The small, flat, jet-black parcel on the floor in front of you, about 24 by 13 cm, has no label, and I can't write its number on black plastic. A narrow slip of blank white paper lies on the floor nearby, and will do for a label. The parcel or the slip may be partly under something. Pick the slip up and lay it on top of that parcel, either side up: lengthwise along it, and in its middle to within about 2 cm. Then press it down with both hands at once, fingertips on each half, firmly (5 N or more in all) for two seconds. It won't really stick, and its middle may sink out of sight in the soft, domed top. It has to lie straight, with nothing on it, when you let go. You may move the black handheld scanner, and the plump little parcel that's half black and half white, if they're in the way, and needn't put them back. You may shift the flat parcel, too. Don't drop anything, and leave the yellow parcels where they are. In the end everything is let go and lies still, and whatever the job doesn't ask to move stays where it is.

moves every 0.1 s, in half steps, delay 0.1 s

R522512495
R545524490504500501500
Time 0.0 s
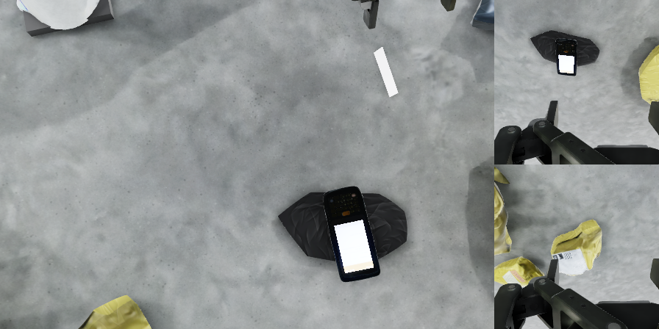C580 R416634284514588454597497524088e393589432 L546634314510588454597500523089e502589458

R582542479506500499500
R615556470511502498500
R644570462515502499500
R657580457519502498500
R664584453521502498500
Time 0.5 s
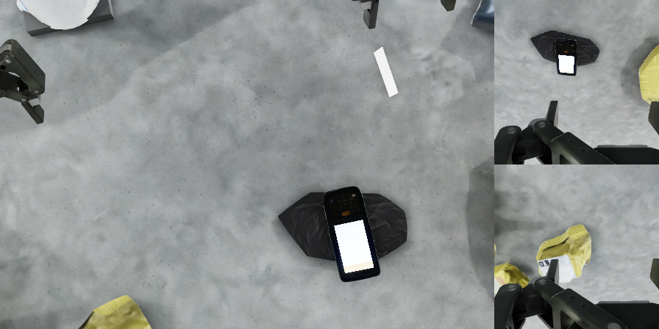C580 R431643282513590458597497525088e393582425 L546634314510588454597500523089e502589458

R667582449523502499500
R670578446525502499500
R672576444527502498500
R674576444527504498500
R677578443527504498500
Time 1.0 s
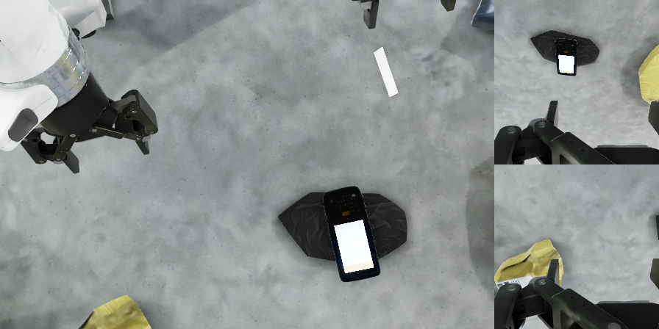C580 R459658276512594469597496525088e401567400 L546634314510588454597500523089e502589458

R678580445527504498500
R678580445528504496500
R678580445527504498500
R677580443525504497500
R672580444524502501500
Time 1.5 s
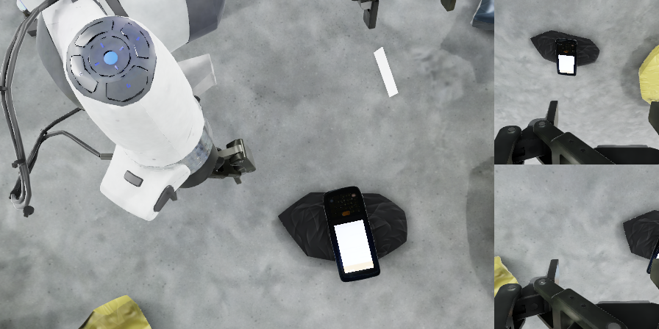C580 R488674269512598485597492524088e416563367 L546634314510588454597500523089e502589458

R670582446526502504500
R669580448524504503500
R672580446524504503500
R669580448522504503500
R667580447520504504500
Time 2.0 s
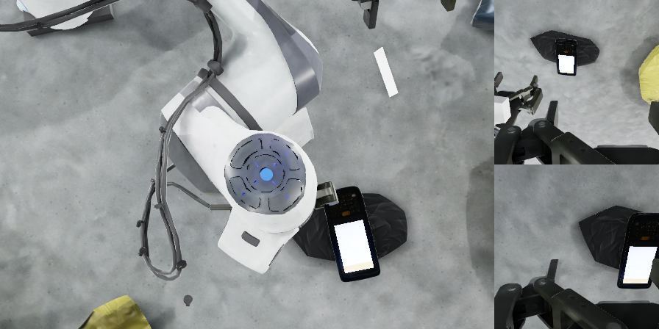C580 R521690262512599501597488522088e433576337 L546634314510588454597500523089e502589458

R651582449518504504500
R636584452513504505500
R600586463509504504500
R572586471507504504500
R541572480503504505500
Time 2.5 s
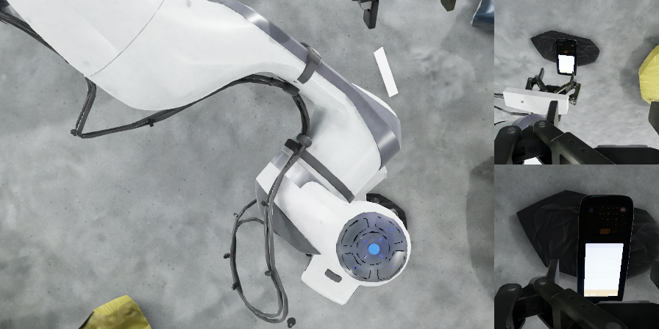C580 R543707257512599511597486521088e447595321 L546634314510588454597500523089e502589458

R523556487
R513528489
R508506490
R508492490
R507488489
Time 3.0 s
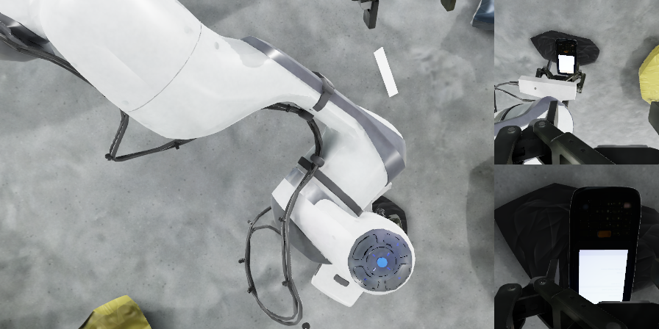C580 R545716257511599512597487521088e452603317 L546634314510588454597500523089e502589458

R506490491
R504492493
R503494495
R500496498
hold
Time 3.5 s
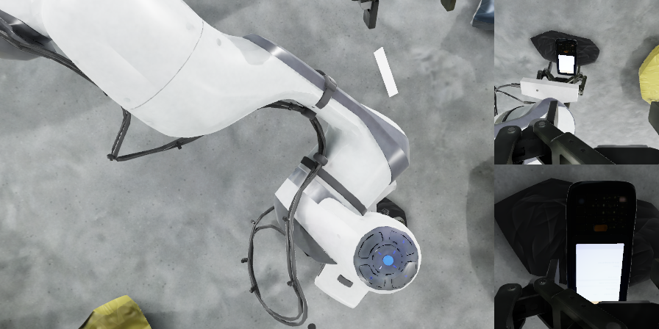C580 R546714256510599510597488520088e452603318 L546634314510588454597500523089e502589458

hold
hold
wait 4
R502508498
R504512499501500496500
R507518497
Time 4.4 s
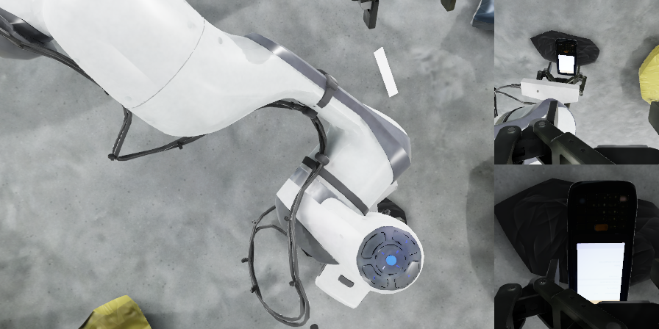C580 R546715256509599511597489520088e452603318 L546634314510588454597500523089e502589458

R507516495
R510516494499500494500
R510518494500500492500
R509518496500498492500
R509514498500498492500
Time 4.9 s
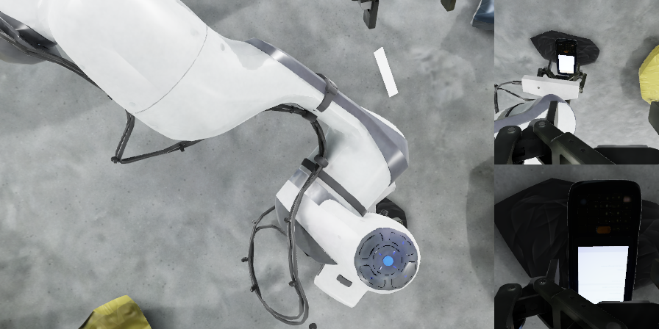C580 R546717256510599511597488519088e453605317 L546634314510588454597500523089e502589458

R507516497500498492500
R506516499500498492500
R506518501500498492500
R504514501502498492500
R503516503502498492500
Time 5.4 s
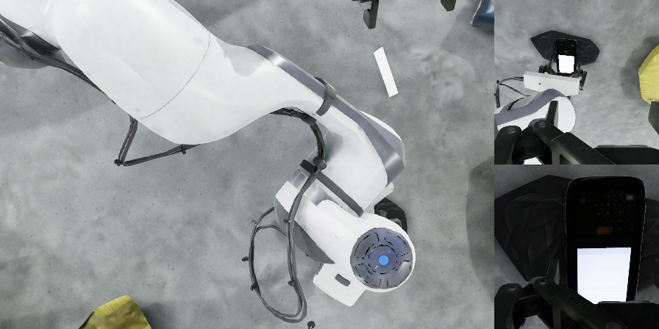C580 R546721256511599511597487519088e453606317 L546634314510588454597500523089e502589458

R503516505502498492500
R503516505502498492500
R503518505501498494500
R503518507501496494500
R505514505499496494500
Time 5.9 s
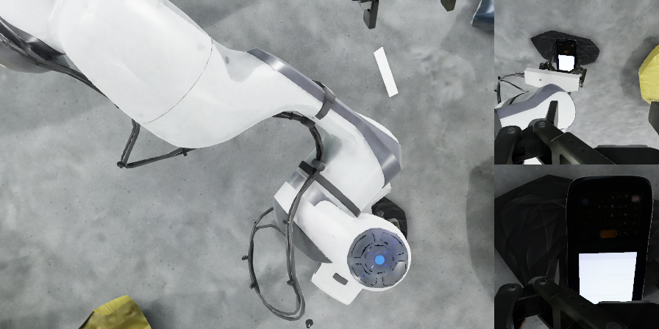C580 R546723256511599511597487518088e454608316 L546634314510588454597500523089e502589458

R505508503499496494500
R505504503499496494500
R503500503499496494500
R503500503499496494500
R503500503499496494500
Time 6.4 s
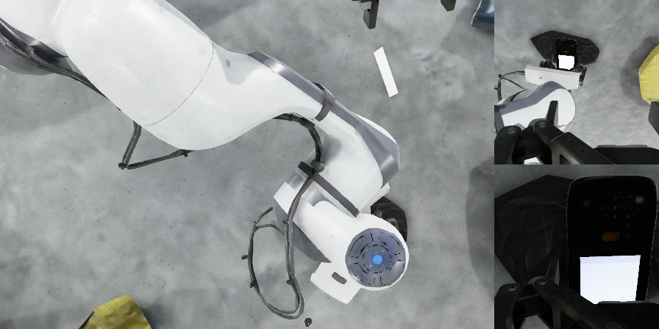C580 R547724256511599511597487518088e454608316 L546634314510588454597500523089e502589458

R503500507501496494500
R500502508
R498500508
R499498506
R497496503
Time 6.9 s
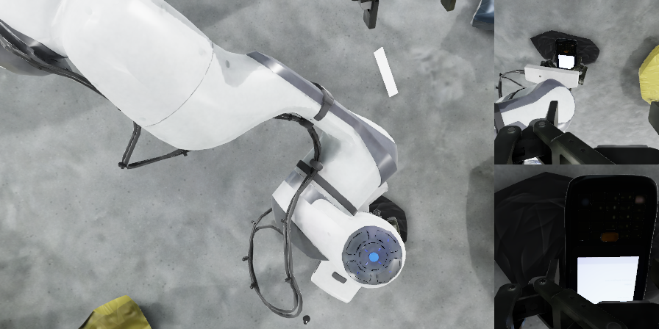C580 R547725256513599511597485520088e454608316 L546634314510588454597500523089e502589458

R498494502
R498494502
R500496502
R500496502
R498496502
R498496502
R498496502
R498498502
hold
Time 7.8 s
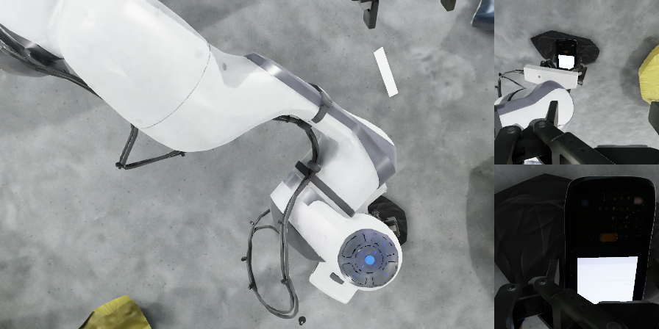C580 R547725256514598512597484520088e453608315 L546634314510588454597500523089e502589458

hold
hold
hold
hold
R498500500500502502460
R498500498500502502460
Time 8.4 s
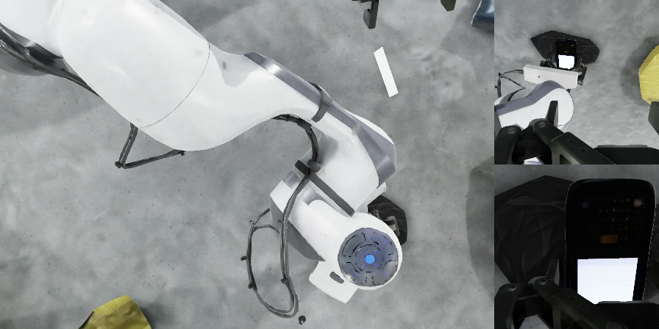C580 R547725257514598512597484520087e453608315 L546634314510588454597500523089e502589458

R498498500500502502460
R500498500500500502460
R500498500500500502460
R500498500500500502460
R500478500
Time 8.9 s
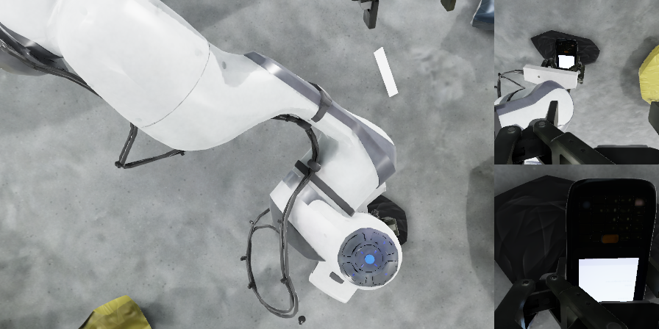C580 R547725257514598512597484520074e453607316 L546634314510588454597500523089e502589458

R500456500
R475436494498502502490
R452422487495502503490
R408436482495502505490
R373454480494500507490
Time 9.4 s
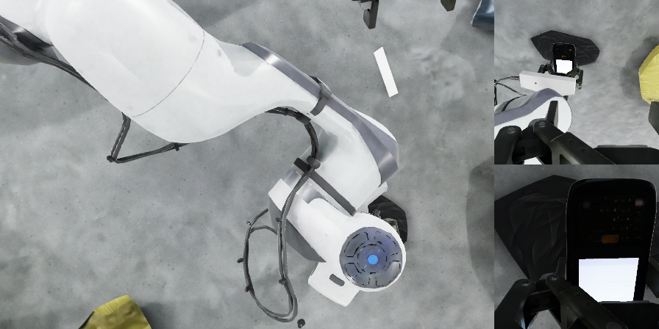C580 R544718255512599510597486520074e451603317 L546634314510588454597500523089e502589458

R351476479494500509490
R345488478492496508490
R349494477490496508490
R353496478488494508490
R359498479488494508490
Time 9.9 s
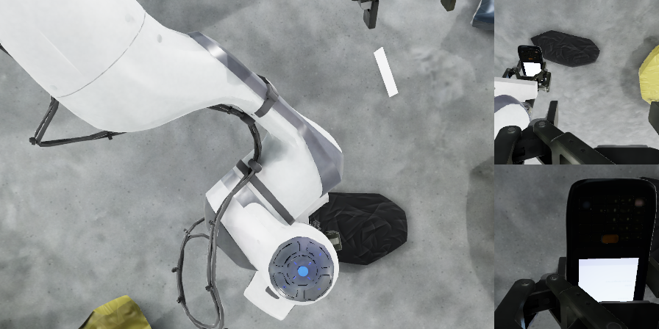C580 R517715250505600507598493518074e441591320 L546634314510588454597500523089e502589458

R364500478488492508490
R390520480488492508490
R414540483489492506490
R454556488491490504490
R485564493491490502490
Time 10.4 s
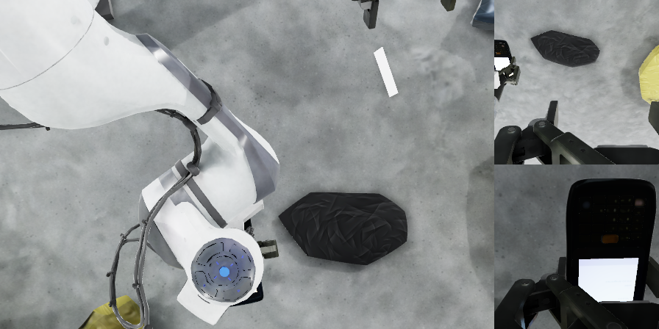C580 R493719247500600504599500517074e435586322 L546634314510588454597500523089e502589458

R506556491494490499490
R515550487494492499490
R518536484494492499490
R516522481494492499490
R517510479494492499490
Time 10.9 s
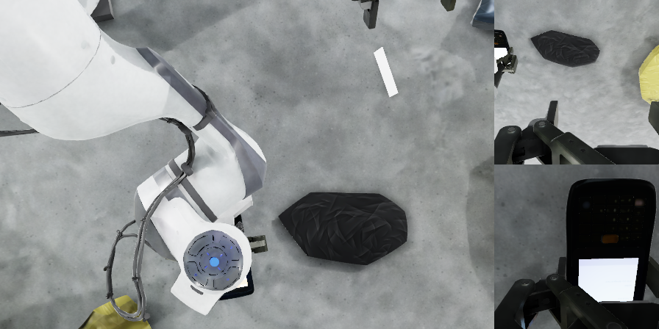C580 R490728248499600503598500518074e435588320 L546634314510588454597500523089e502589458

R517504479494492499490
R517502479494492499490
R517502479494492499490
R516504481494494499490
R516506485
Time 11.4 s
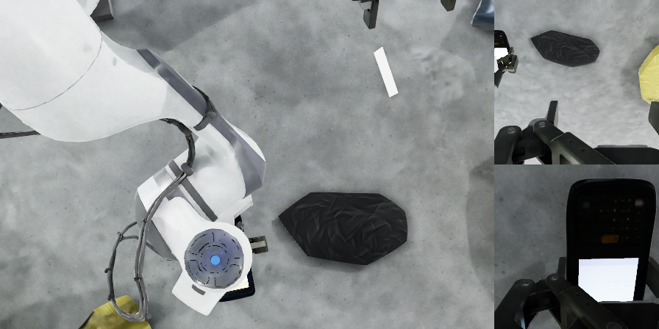C580 R491728247499600501598500520074e435589319 L546634314510588454597500523089e502589458

R512506490
R509506496
R504504499
hold
hold
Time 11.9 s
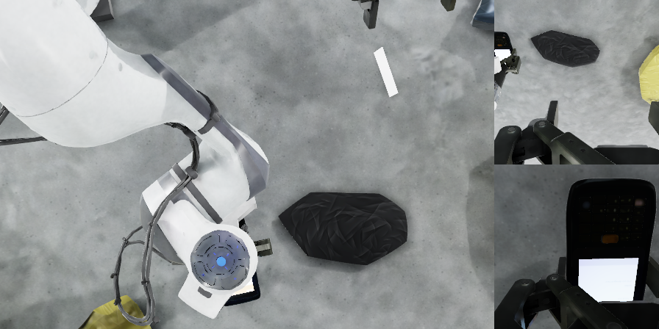C580 R493729245500600500598500521074e436590318 L546634314510588454597500523089e502589458

R498496502
R498496502
R498496502
R498496502
R498496502
R498496502
R498496502
R498496502
R498496502
R498496502
R498496502
R498496502
R498496502500500500514 L507524508506500501500
R497498503500500500514 L513548513510500502500
R499498504502500500514 L527588525521500507500
R499500506502500500510 L540618533529498507500
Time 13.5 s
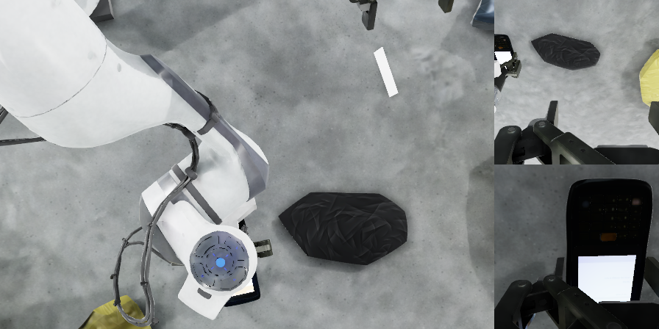C580 R493728245500600500598500521088e436590319 L547638315509590457597502523089e503587456

R496478507 L552644542541498509500
R494456509 L557660546549498509500
R495422511502494500500 L561668546557500511500
R497394516502488498500 L563672547563500512500
R497402524500460490500 L566672545565500512500
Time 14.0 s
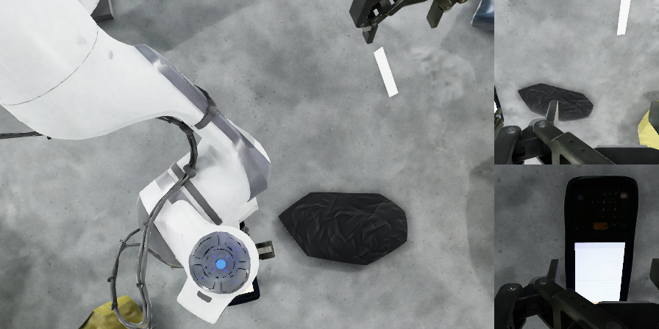C580 R494719244500600499597500523087e433586321 L553667324501599483597504525089e507576441

R497422532500436482500 L571670540567500513500
R496450538497420475500 L574666537565500512500
R494470536496414472500 L576666535563500510500
R497480530490410469500 L571660530556502508500
R502482529487410468500 L564652526550504507500
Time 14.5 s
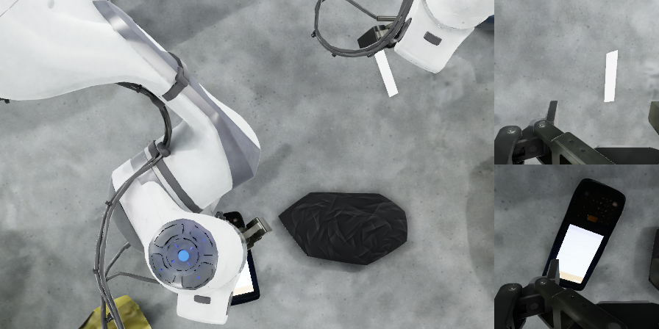C580 R494706248514599500574490566087e425578327 L562697333491598520596503529089e518564406

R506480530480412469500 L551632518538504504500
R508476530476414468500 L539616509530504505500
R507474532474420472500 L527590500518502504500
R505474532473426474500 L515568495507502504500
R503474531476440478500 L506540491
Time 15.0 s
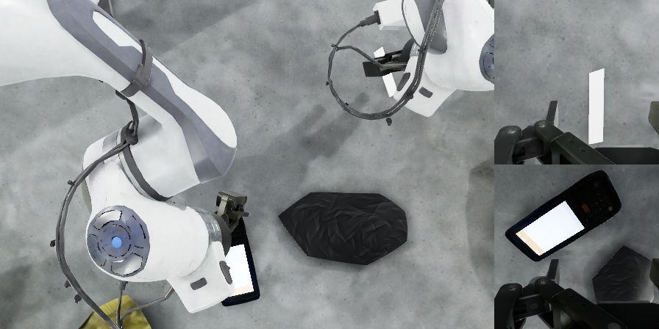C580 R495702253533594500524492597087e416575330 L568719337490592538596499528089e528566376

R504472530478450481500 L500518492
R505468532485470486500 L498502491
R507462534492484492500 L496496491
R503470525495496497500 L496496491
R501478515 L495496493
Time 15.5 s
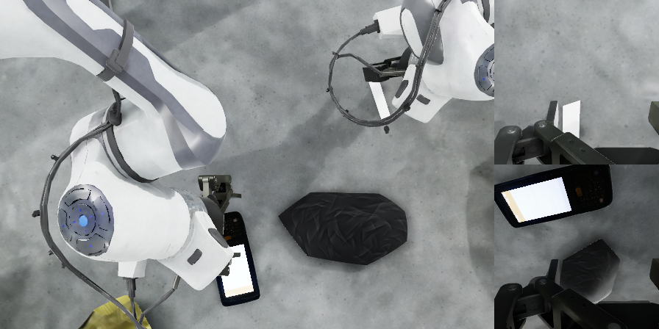C580 R497697259541591500501499600087e412572333 L569722337490592538596499528089e530568370

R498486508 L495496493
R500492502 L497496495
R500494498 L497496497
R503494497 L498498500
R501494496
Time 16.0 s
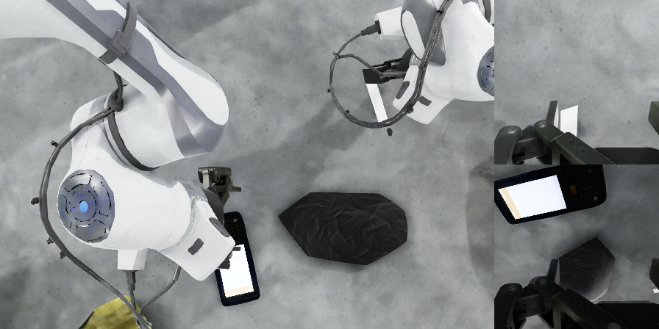C580 R496696260540591500501500600087e413571336 L568722336489592537596500528089e530568370

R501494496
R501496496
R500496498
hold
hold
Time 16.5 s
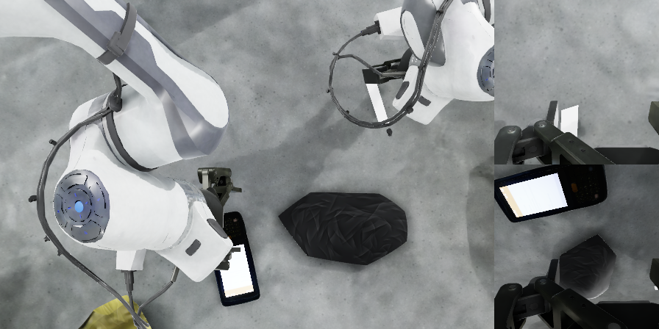C580 R496695259541591499502500600087e413570337 L568722336489592537596500528089e530568370

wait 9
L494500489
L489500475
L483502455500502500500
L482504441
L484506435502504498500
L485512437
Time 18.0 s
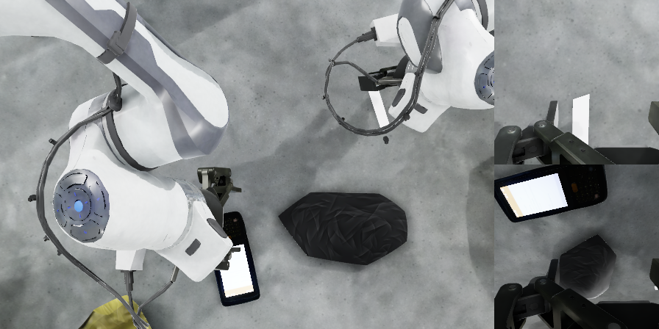C580 R496695260541591499502500600087e413570337 L566720330488593536596502527089e529568370

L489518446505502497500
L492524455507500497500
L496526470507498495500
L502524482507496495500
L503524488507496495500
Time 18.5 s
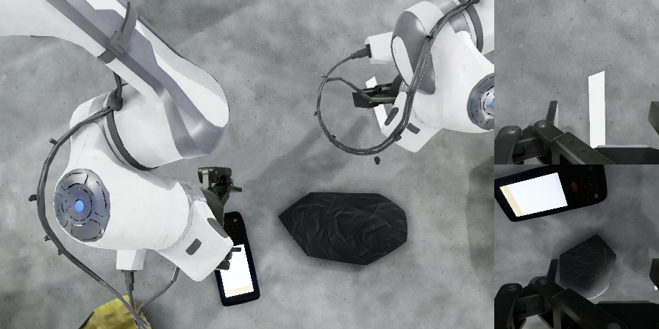C580 R496695260541591499502500600087e413570337 L563719322489593536597503524089e529569367

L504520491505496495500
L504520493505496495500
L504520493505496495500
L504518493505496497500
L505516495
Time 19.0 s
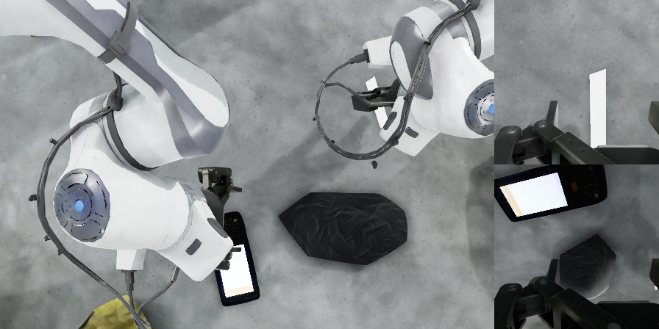C580 R496695260541591499502500600087e413570337 L563720322489592537597501525089e529570366

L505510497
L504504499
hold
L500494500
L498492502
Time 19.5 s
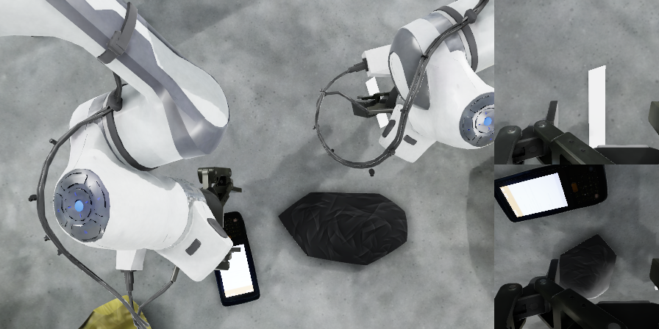C580 R496695260541591499502500600087e413570337 L564723321490592538597500526089e529572362

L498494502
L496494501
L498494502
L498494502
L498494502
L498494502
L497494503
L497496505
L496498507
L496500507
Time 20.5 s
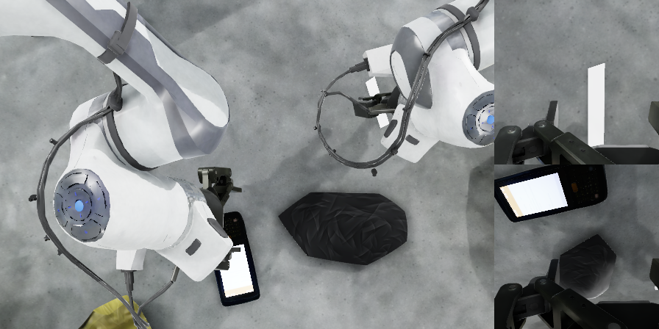C580 R496695260541591499502500600087e413570337 L564722321490592537596500526089e529571363

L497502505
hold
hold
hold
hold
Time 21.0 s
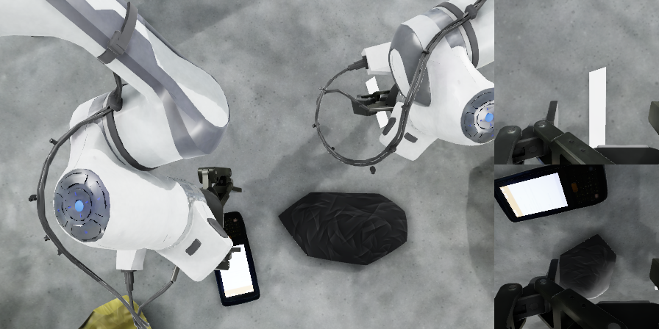C580 R496695260541591499502500600087e413570337 L563722322489592538596500526089e529571363

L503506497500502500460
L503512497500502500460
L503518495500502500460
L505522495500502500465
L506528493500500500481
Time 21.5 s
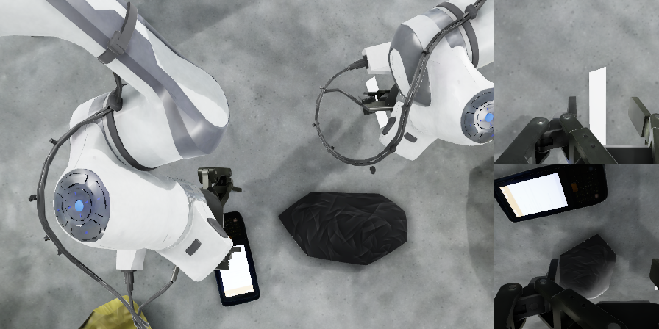C580 R496695260541591499502500600087e413570337 L563722322489592538597501525048e529571363

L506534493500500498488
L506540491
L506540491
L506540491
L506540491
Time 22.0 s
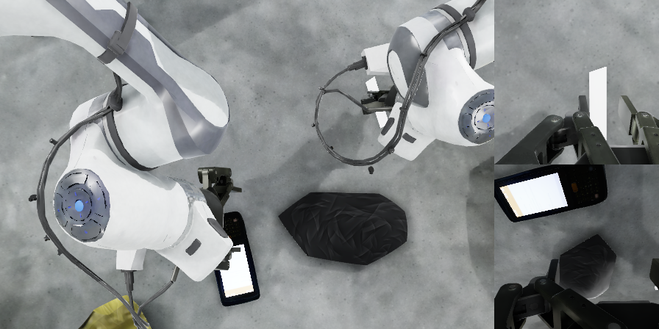C580 R496695260541591499502500600087e413570337 L563724322490592538597500525036e529572362

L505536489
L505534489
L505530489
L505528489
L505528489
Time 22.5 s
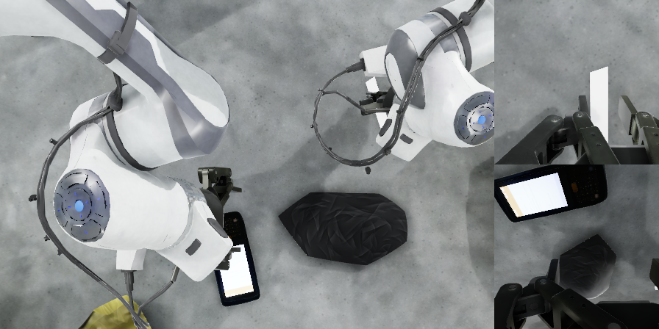C580 R496695260541591499502500600087e413570337 L563726322490592538597500525036e530573360

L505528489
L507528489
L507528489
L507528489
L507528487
